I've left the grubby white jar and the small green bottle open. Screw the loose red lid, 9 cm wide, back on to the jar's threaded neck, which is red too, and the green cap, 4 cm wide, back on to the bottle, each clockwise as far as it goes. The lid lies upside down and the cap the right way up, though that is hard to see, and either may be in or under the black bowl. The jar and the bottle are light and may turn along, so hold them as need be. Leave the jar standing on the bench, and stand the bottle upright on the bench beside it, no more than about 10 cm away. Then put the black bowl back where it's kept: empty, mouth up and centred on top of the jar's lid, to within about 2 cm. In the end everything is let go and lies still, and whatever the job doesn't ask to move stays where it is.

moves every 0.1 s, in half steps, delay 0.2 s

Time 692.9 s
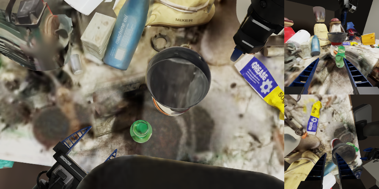C576 R553673317489598483447480418031e592601270 L479703273566504575575499434081e396647224

hold
hold
hold
hold
hold
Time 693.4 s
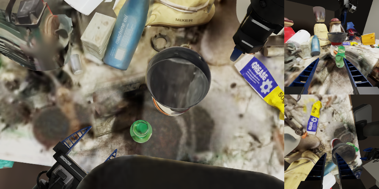C576 R553673317489598483447480418031e591601270 L479703273566504575575499434081e396647224

hold
hold
hold
hold
hold
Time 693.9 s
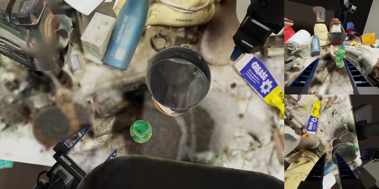C576 R553673317489598483447480418031e591601270 L479703273566504575575499434081e396647224

hold
hold
hold
hold
hold
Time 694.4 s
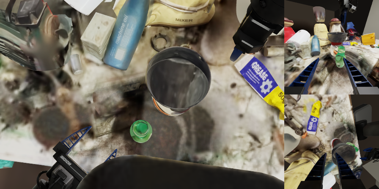C576 R553673317489598483447480418031e591601270 L479703273566504575575499434081e396647224

done
